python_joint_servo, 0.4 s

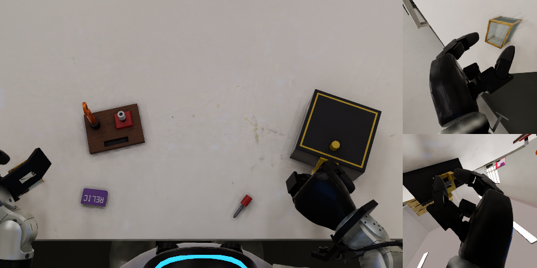R joints 45 -59 -12 -30 -89 -18 -26, 202 -227 44, 62 -29 -73, 43 91 0, 23, tips 5 70 130, 3 102 127, -40 44 61. L joints 20 45 14 -28 42 50 -35, 223 333 58, 15 -20 -97, -82 -57 -1, 57, tips -6 -52 133, -7 -119 135, -41 -42 56. Camera 0 -15 874, 34 0 -94, -2 -100 -1
right.servo_j([0.793, -1.023, -0.204, -0.516, -1.553, -0.308, -0.447])
right.gripper.move(0.023)
right.move_thumb(0.005, 0.070, 0.130)
right.move_index(0.003, 0.102, 0.127)
right.move_middle(-0.040, 0.044, 0.061)
left.servo_j([0.351, 0.791, 0.243, -0.489, 0.728, 0.873, -0.612])
left.gripper.move(0.057)
left.move_thumb(-0.006, -0.052, 0.133)
left.move_index(-0.007, -0.119, 0.135)
left.move_middle(-0.041, -0.042, 0.056)

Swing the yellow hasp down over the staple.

right.servo_j([0.732, -0.970, -0.135, -0.445, -1.669, -0.256, -0.502])
right.gripper.move(0.020)
right.move_thumb(0.005, 0.069, 0.130)
right.move_index(0.003, 0.103, 0.127)
left.gripper.move(0.054)
left.move_index(-0.007, -0.120, 0.135)
